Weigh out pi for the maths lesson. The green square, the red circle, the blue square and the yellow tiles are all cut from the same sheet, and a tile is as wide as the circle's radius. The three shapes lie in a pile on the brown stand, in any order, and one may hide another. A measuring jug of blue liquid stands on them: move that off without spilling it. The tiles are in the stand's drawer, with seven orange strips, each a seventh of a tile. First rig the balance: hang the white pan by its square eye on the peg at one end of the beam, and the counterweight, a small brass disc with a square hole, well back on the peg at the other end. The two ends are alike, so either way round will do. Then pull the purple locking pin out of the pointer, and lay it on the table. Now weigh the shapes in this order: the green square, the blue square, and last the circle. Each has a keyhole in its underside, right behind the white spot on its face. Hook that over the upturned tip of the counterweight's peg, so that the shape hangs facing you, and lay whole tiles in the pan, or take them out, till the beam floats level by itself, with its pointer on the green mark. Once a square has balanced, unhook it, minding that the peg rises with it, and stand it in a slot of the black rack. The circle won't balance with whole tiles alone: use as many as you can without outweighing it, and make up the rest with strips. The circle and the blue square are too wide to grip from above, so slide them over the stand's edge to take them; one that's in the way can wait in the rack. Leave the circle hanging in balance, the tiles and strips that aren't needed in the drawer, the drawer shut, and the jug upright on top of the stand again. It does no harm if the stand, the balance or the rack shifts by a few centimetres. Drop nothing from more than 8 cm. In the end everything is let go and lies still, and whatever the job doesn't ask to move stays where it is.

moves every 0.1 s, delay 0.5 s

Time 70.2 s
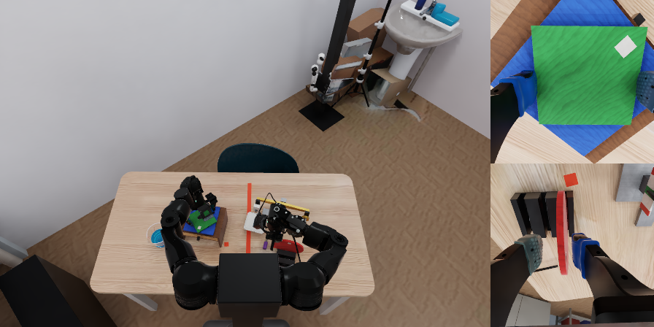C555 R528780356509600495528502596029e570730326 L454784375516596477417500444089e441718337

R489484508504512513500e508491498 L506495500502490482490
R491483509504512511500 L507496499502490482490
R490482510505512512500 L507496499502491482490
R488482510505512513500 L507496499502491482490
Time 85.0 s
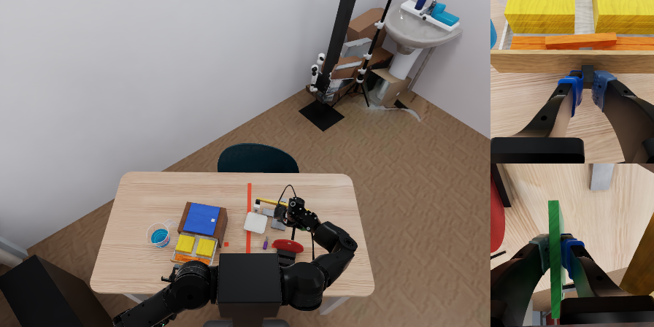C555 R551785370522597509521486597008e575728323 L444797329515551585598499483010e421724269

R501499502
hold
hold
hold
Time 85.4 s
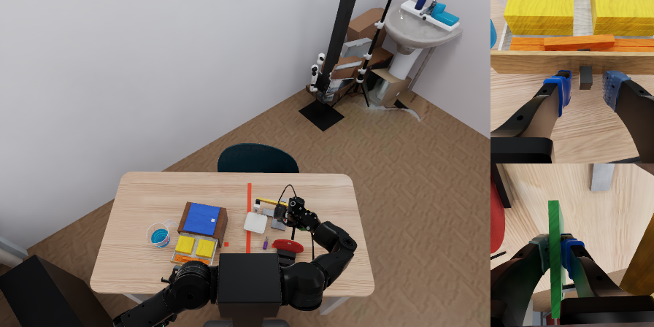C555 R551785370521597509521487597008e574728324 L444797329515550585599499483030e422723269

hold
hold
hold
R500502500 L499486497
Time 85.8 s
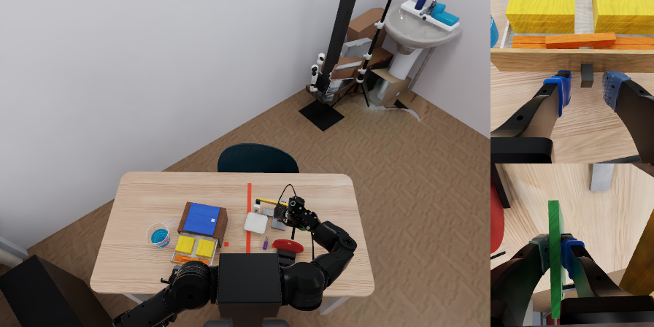C555 R551785370521597509521487597008e574728324 L444797328515550585599499483030e421722269

R501503499 L498471494501500499500
R500503498 L499478494
R500504497499499500493 L506483500494503501540
R500506497 L513478509491504501540
R500506496 L515476511494506500531
R500507496 L517491514497505500512
R499509496 L519501520500503501500
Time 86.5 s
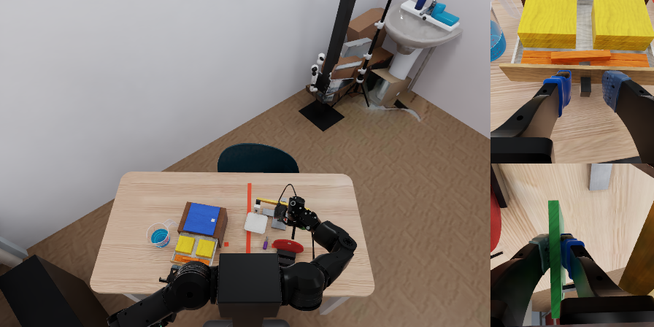C555 R551785371522597510521485597008e574728324 L444789328514550585599499484037e418716271

R499509496 L519499527504501500500
R499507496 L514497522504500499500
R499506497 L510501518502499499500
R499505497 L509505515501498499500
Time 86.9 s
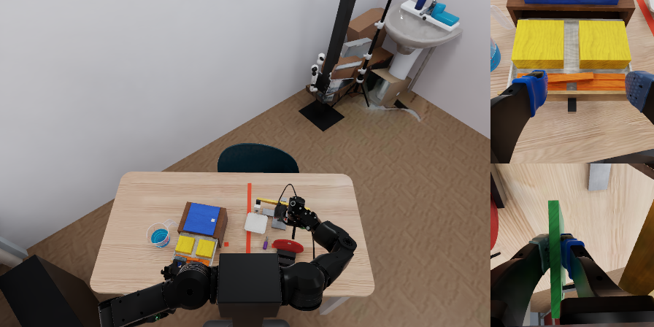C555 R551785371521597511521485597008e574728324 L449784332518558580598499479074e415712274

R500505497 L508504515501497499500
R500505497 L507504513
R500505497 L506503511
R499504496 L504503509501499500500
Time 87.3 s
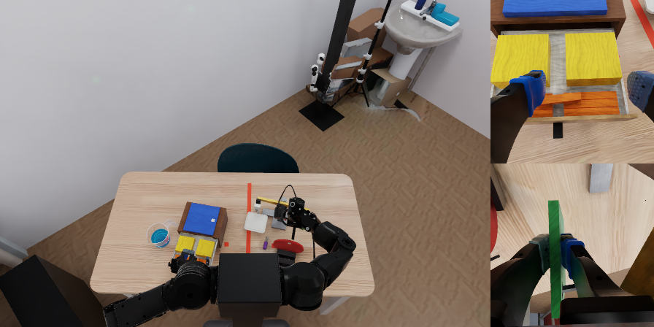C555 R551787371521597511521485597008e574728324 L454784338518556581598499479075e417717274

R499504496 L504503508500498501500
R499504497 L505503508
R499505496 L506502508
R499504497 L503502506
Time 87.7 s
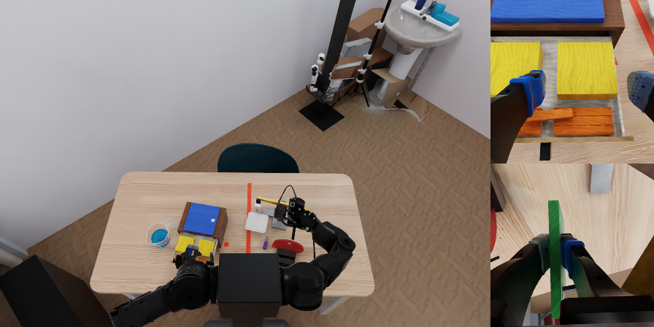C555 R552787372522597511521485597008e574729324 L457786342517556581598498481075e419723274

R499502498 L501501503
R499502498
R499502498
R499502498
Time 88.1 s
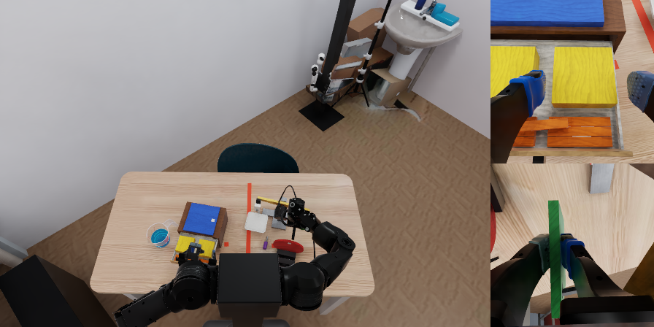C555 R551788371522597511521485597008e574729324 L458788345515556581599499483075e420726274

R499502498
R499501498
R500501498
R500501498
R500501498
R500501498500500500514 L501506504
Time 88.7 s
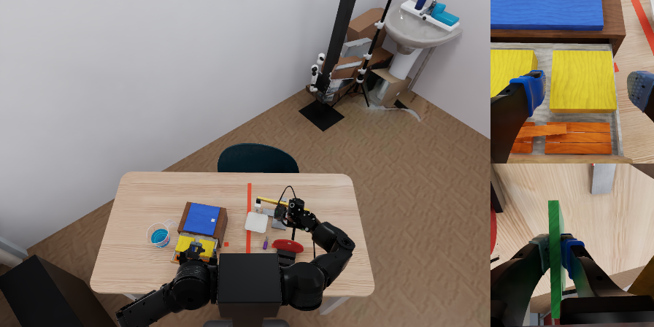C555 R551788371522597511520485597008e573729324 L458788346515556582599499483075e421727274

R500501499500500500512 L502512507
R500500500500500500509 L502511506
L501506504
R499490501 L501505501
R498482500 L501505501
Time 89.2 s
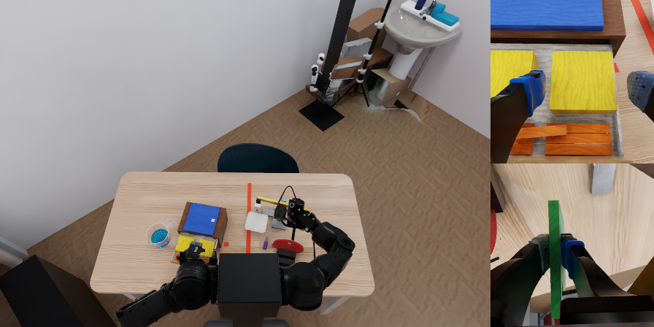C555 R551789371522597510521485597014e573729324 L458790346514556581599500483075e422728274

R498477504 L501503501
R501477506503500499500
R501479507504501499500
R501486507503501500500
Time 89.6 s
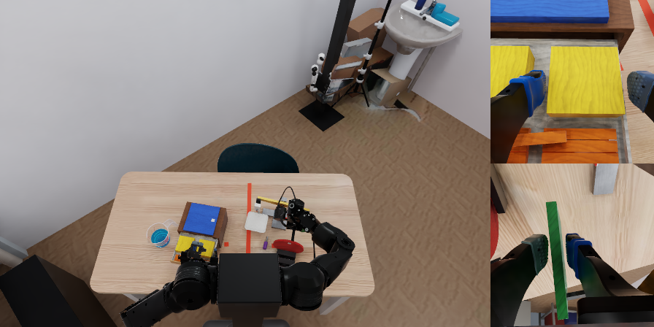C555 R550789370521597509521487597018e574729324 L458792347514556581599500483075e423731275

R501488507503501500500 L500500500500500499476
R502487506503501499500 L500500500500500499476
R502486506503501499500 L500500500500500500486
R501486506503501500500 L500500500500500500488
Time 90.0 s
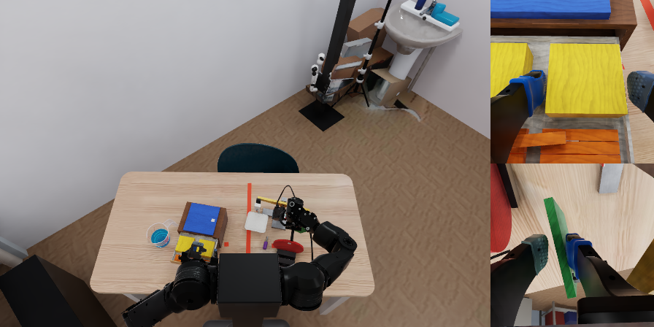C555 R549783368521597508520488597018e575727324 L459793347514556581599499483075e424731275

R501487506e503490503 L500500500500500500488
R502487506503501499500e503490504 L499500500500500500488
R503490506503500498500
R502492506
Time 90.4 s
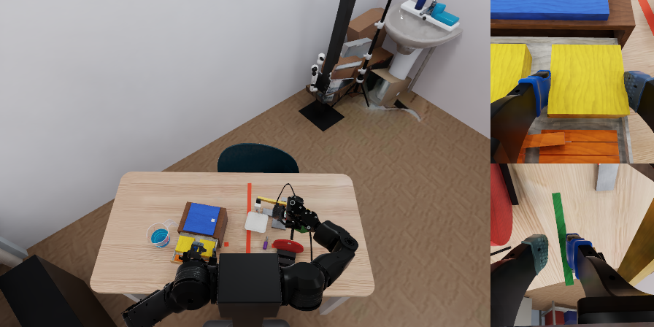C555 R549780368521597508520488597018e575726324 L459793347515556582599499483063e424731275

R502495505
R502495505
R502495505
R502495505
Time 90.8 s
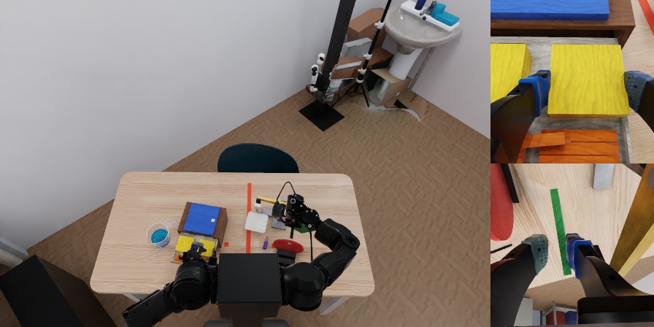C555 R548777369521597509520487597018e576724324 L459793347515556582599499483063e424731275

R502496503
R501498502
hold
hold
hold
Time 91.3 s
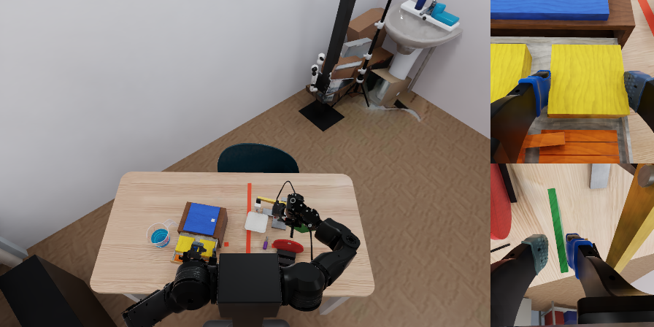C555 R549777370521597510520486597018e576724325 L459793347515556582599499483063e424731275

L501494500
L501488500
L500473501
L498462500
L514470502
L528485504
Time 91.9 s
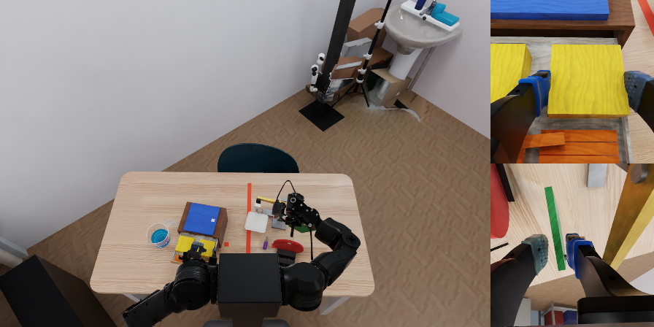C555 R549776370521597510520485597018e576724325 L459793347515556581599498483063e423730275

L537491507
L538488515503500498490e524533500
L539491517503500498490e529536500
L537494516502499498490
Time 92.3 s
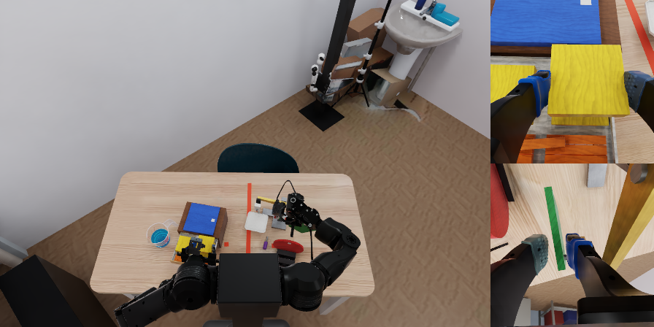C555 R549776370522597510520485597018e576724325 L461782348514557581599500483063e422728276

L535500519502500498490
L532506523502500498490e536530509
L530508524e539528506
L528510523502499498490
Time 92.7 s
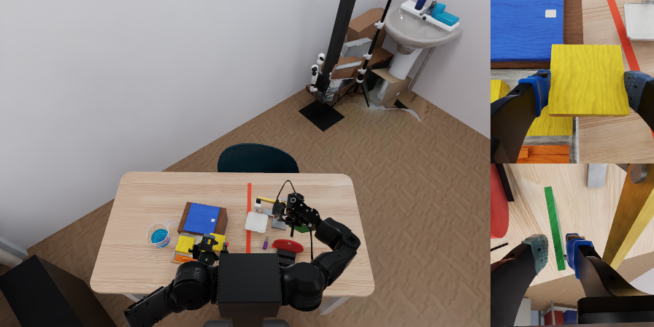C555 R549776370522597510520485597018e576724325 L473781351515558580598500482063e427735277

L528513523
L527513523
L529512524e535514514
L529512524502501499490e536511515
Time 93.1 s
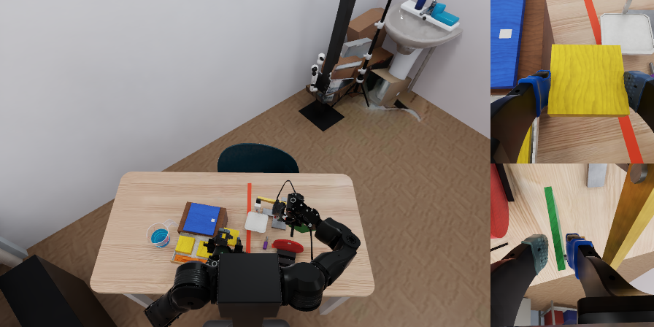C555 R549776370522597510520485597018e576724325 L485784358516558580598500481063e438746281

L525511522
L516505516
L514503514
L514504513
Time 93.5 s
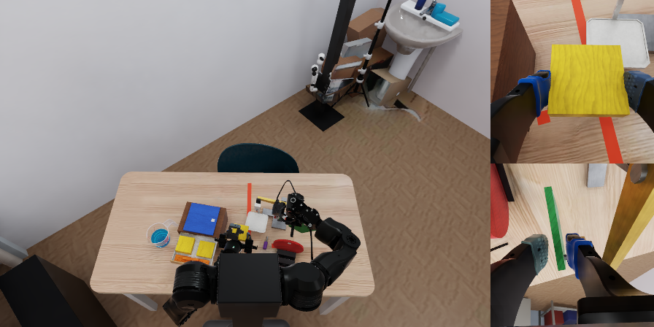C555 R549776370522597510520485597018e576724325 L495792365517558580598500479063e450752286

L513505512502501499490
L512502511
L509501509
L508500508
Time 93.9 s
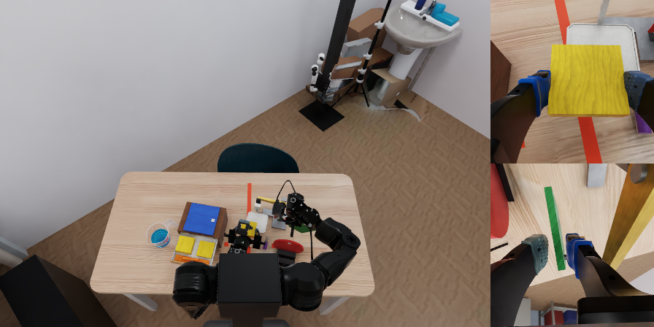C555 R549776370522597510520485597018e576724325 L503797372517557580598499480063e459755292

L508500508
L507500507e502499512
L507499507e501499512
L505499508
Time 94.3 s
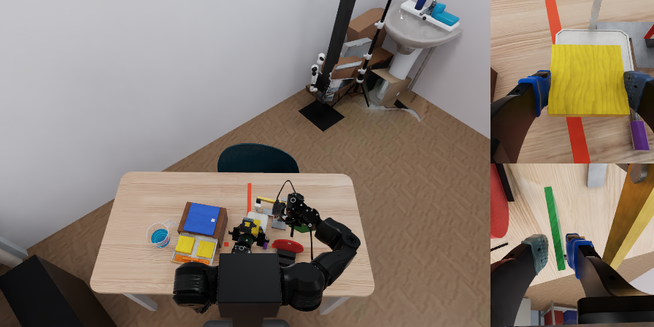C555 R549776370522597510520485597018e576724325 L506799375518557581598499479063e463755295

L501499506
L502497504
L502496503
L502496502
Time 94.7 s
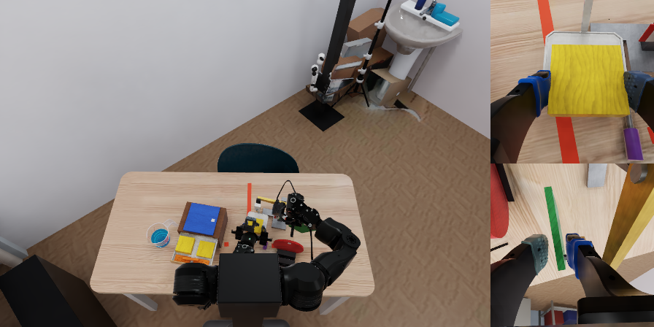C555 R549776370522597510520485597018e576724325 L509801376519557580598498478063e464755298

L501497502
L501497502
L501497502
hold
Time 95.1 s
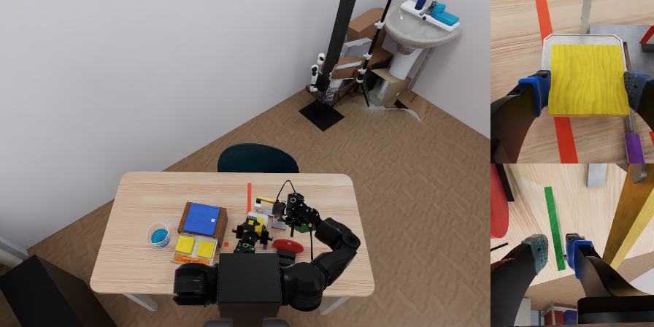C555 R549776370522597510520485597018e576724325 L509801377519556580598499478063e465755299

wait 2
L501501505
L502503510
L501502509
L502501509
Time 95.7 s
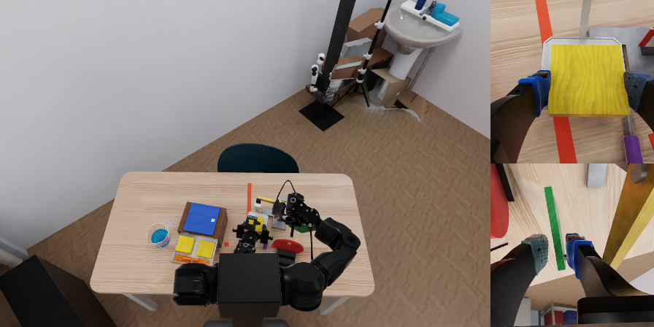C555 R549776370522597510520485597018e576724325 L509801377518556581598499479063e465755300

L502501509501501500490
L502501509e499497512
L500500506e497498510
L499502504
L496506503
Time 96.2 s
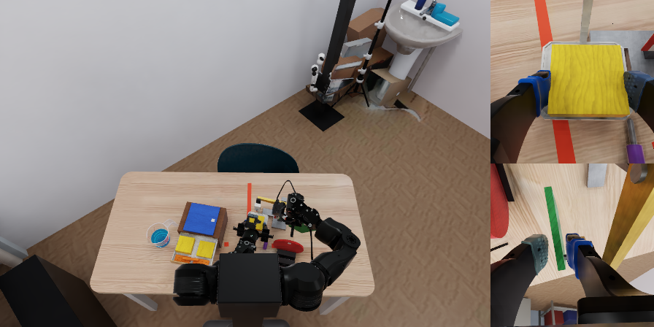C555 R549776370522597510520485597018e576724325 L510802380518556581598500478063e466754303

L497508501
L499507500
L501503501
hold
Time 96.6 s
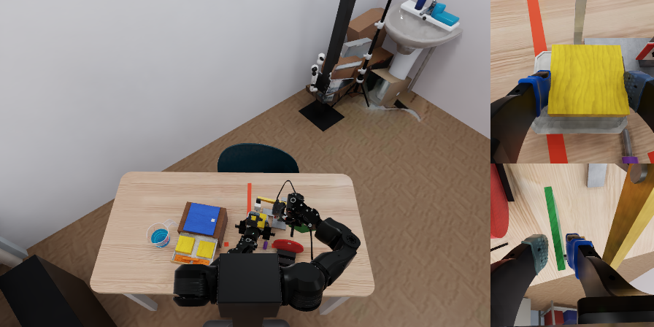C555 R549776370522597510520485597018e576724325 L511802383519555582597499478063e467754305

hold
hold
hold
hold
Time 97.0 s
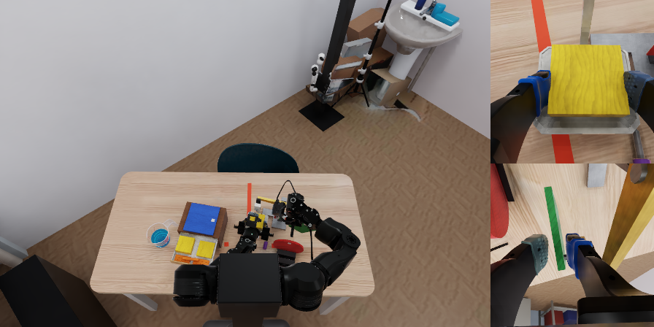C555 R549776370522597510520485597018e576724325 L510804382519555581597500478063e467754306

hold
hold
L500500500500500499520
L500500500500500499520
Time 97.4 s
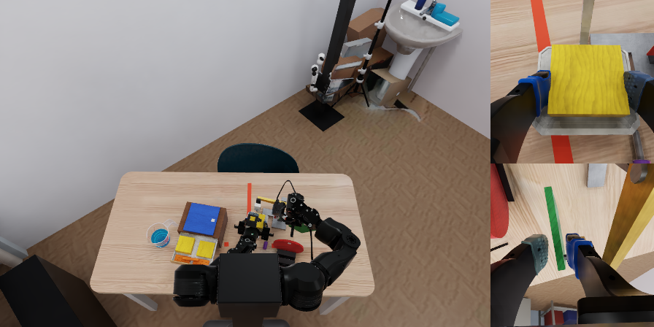C555 R549776370522597510520485597018e576724325 L510804383519555581597500478063e468753306

L499501499500500500514
hold
hold
hold
hold
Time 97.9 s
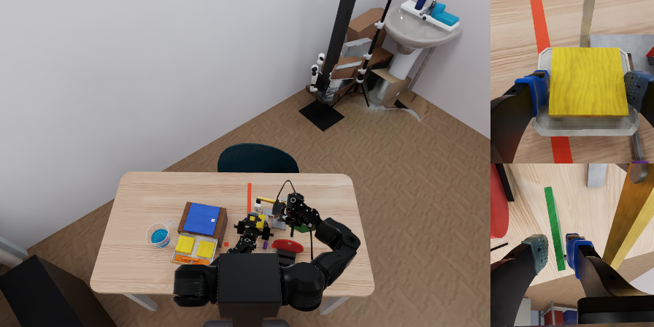C555 R549776370522597510520485597018e576724325 L510804383519555582597499478081e468753306

L498494491
L496488482
L492488471
L489492463
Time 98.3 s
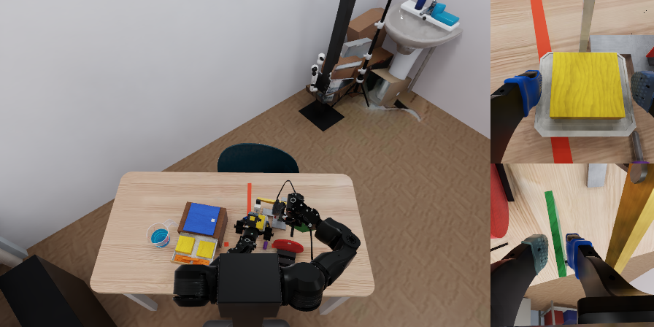C555 R549776370522597510520485597018e576724325 L510804383519555582597499478082e467754305

L489494462
L478487465499500500460
L466478468499499498460
L462481471499498499465e470490460
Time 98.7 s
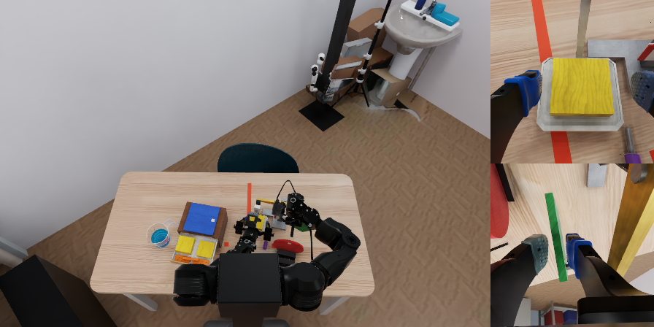C555 R549776370522597510520485597018e576724325 L510798379520553583598498478082e463754301

L464489473499497499484e479488460
L469494471497497499494
L470497470497498499500
L469498472497497500500
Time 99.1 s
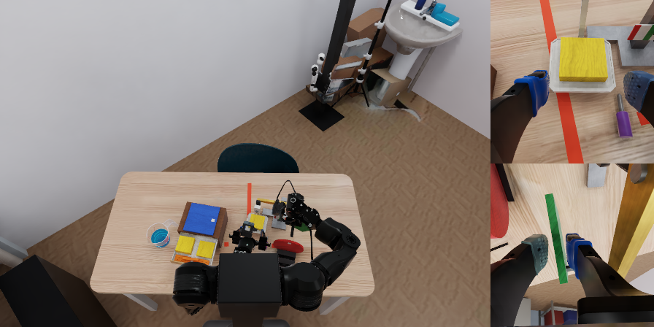C555 R549776370522597510520485597018e576724325 L503791366521552583597496478049e454753290

L469501471497497500500e486479467
L470500471497498500500e488477466
L469501469496497499500
L470500469496497499500
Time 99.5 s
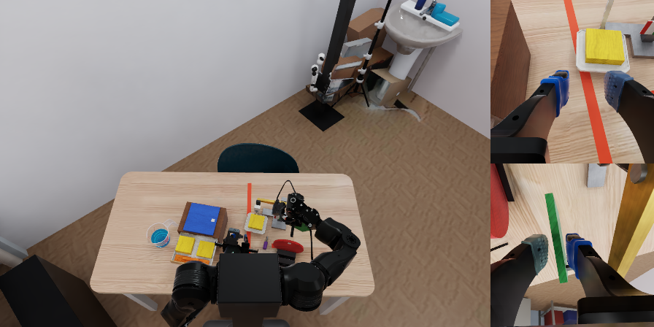C555 R549776370522597510520485597018e576724325 L489786356518552583598493483033e444748275

L470500469496497500500
L471500469496498500500
L471500469496498500500
L470500470496498500500
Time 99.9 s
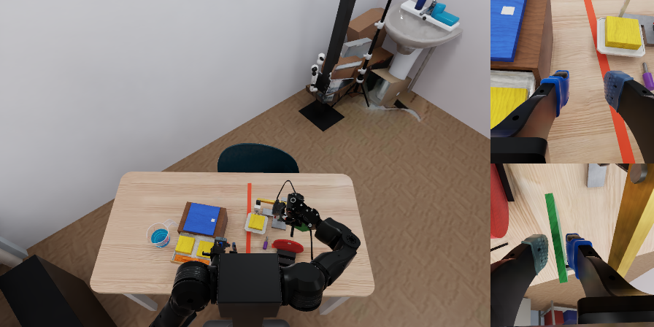C555 R549776370522597510520485597018e576724325 L478784346516553583599491487033e438739265

L471500470496498500500
L471500470496498500500
L470507473497500501500
L469514477499502503500
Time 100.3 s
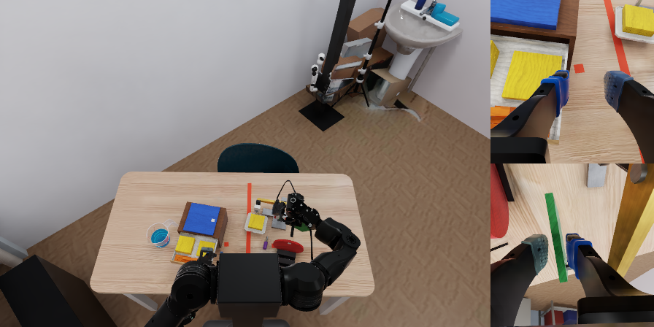C555 R549776370522597510520485597018e576724325 L468783337513554583599490491033e433729259

L469517482500501504500e499492498
L477517491501502504500
L483517497502503504500
L489514502503503504500
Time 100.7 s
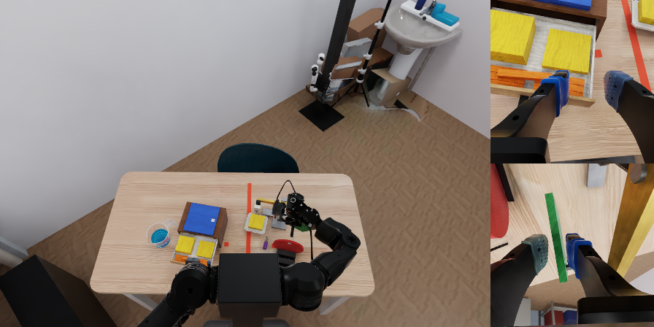C555 R549776370522597510520485597018e576724325 L458782328513554583599487493033e429719255

L492511504503503503500
L495509503503502501500
L495508503502501501500
L496507502502501501500
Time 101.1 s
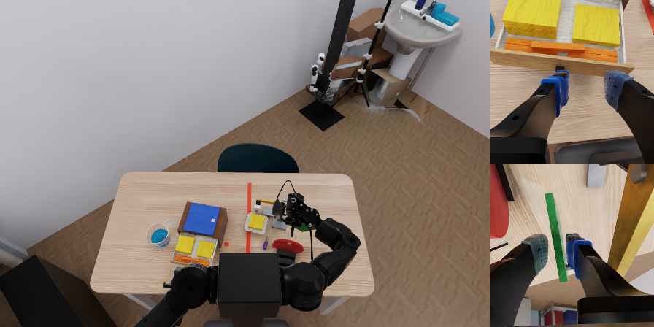C555 R549776370522597510520485597018e576724325 L447789323513554583599494489033e428717255

L496506502502502502500
L497506501
L497505502501501501500
L499503502
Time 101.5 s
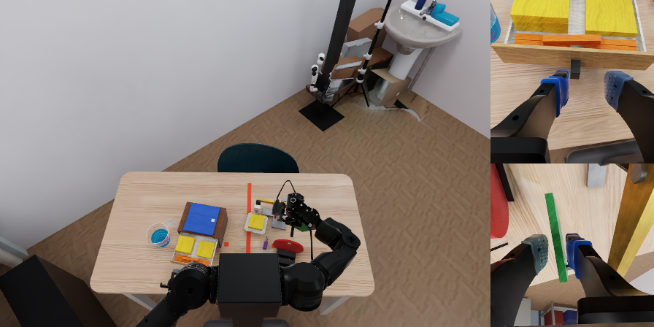C555 R549776370522597510520485597018e576724325 L445792323514552584599496486033e428720257

L500502501
hold
hold
hold
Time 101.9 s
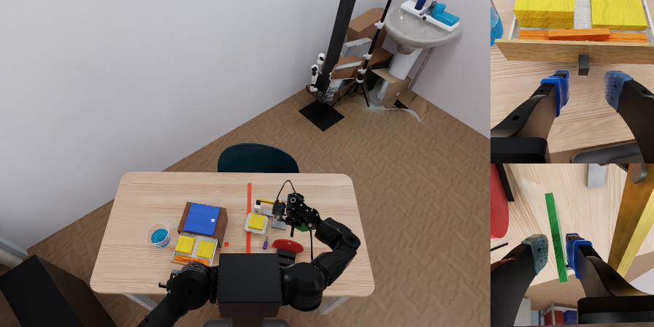C555 R549776370522597510520485597018e576724325 L443794324514551585599499484033e429722257

hold
hold
hold
hold
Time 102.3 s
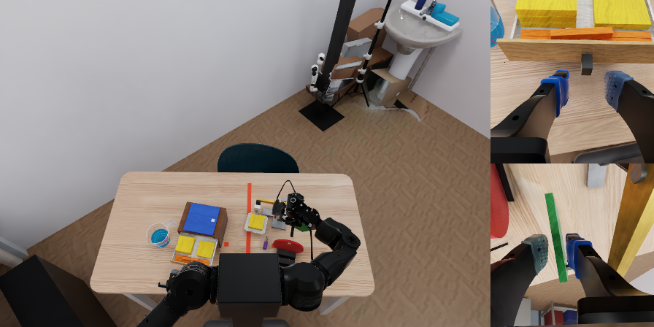C555 R549776370522597510520485597018e576724325 L443795324514550585599499484033e429723258

R501507500500499500500 L502503506
R502513500500497500500 L503505512
R503517499 L504505518
R504519498 L504504519501501500500
R505519499 L505503526
R504519500 L506502533
R501513498498499500481 L507498540
R499506497498499500481 L508496542
R498502498499499500492 L507495540
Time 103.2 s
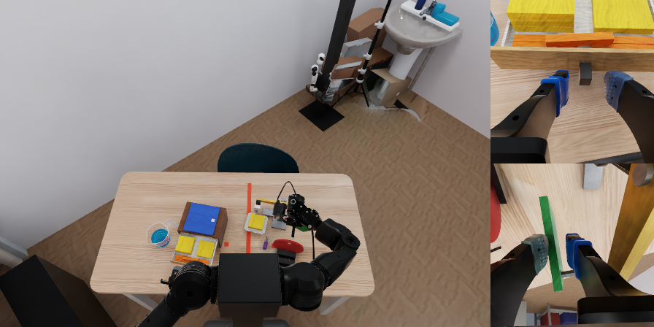C555 R551781372522597513519483597018e576725324 L445797330515551585599499483033e429727261

R499501499499500500493 L506495535
R499501499499500500493 L505495529
R498501500 L503496518
Re498505498 L502497514
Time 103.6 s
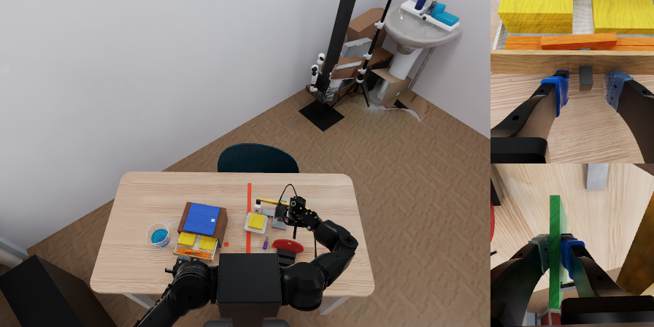C555 R552785371522597512519484597008e575726324 L447799341516552584598499483033e430732265

Re498505498 L502499513
R500502499 L502498514
R500501498 L501498513
R500500499 L501498510
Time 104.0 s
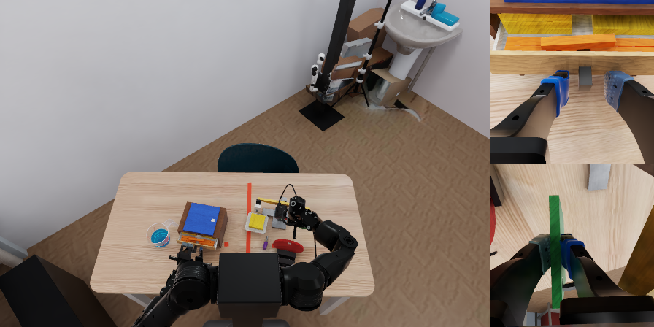C555 R552785372522597512519484597008e575726324 L449798351516551585598499483033e431737270

L501498509
L501498509
L501498510
L501498508
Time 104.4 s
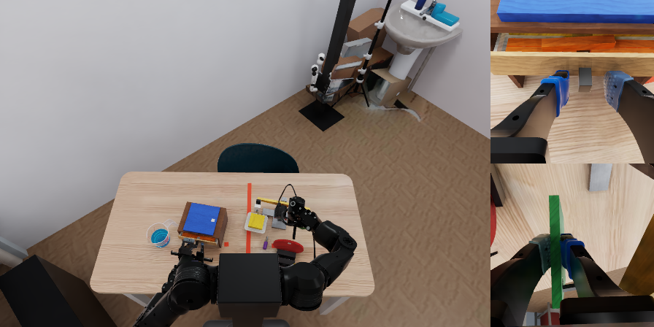C555 R552785371522597511518485597008e575727324 L449798356515551585599499483033e432739273

L500498505
L500498503
L500499502
L500499502
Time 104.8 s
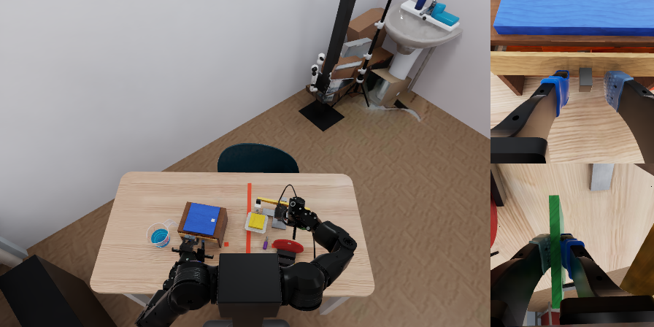C555 R552785371522597511519485597008e574727324 L450798359515551585599499483033e432740274

hold
hold
hold
hold
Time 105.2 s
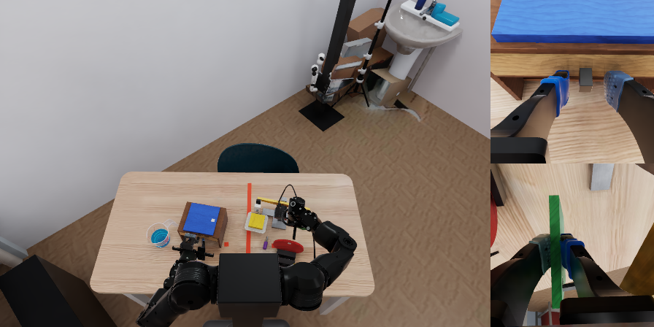C555 R552785371522597511519485597008e574727324 L450798359515550585599499483033e432741275

R501496500 L497497493
R501492500 L495495485
R501489501501499501493 L493494479
R502489502 L492499476
R503491503 L494501482
R503491503 L496502489501503508540
R503489503501500501493 L496502495505506514540
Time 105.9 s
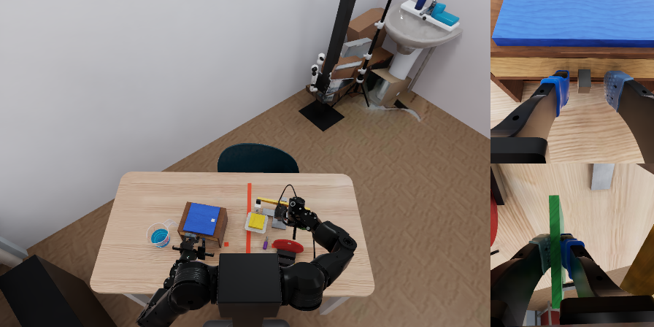C555 R551785370522597510518486597008e575727324 L450795359516548586598498483033e432740274

R502491503 L499502496506509516540
R503494503 L499504497506509516530
R502497502 L498502498506509516517
R502497503 L498501499507508516506
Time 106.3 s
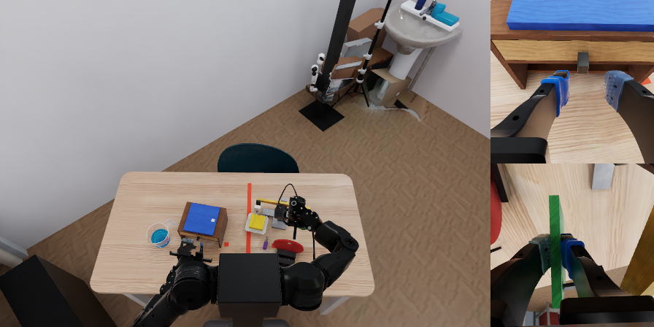C555 R551782370521597510517486598008e576726323 L448794353515548587598503482047e430736271

R502497503 L498501499507508516500
R501497502 L499502499506509516500
R501498501 L498501499507509516500
L498501500507508516500
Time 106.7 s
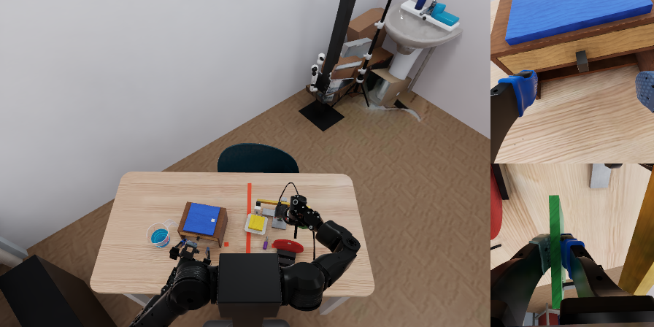C555 R552781370520597510517486598008e576726323 L448795352515543589592526471095e429736271

L498502499507507516500
L499501499507507516500
L498502499507508517500
L498502499507508517500
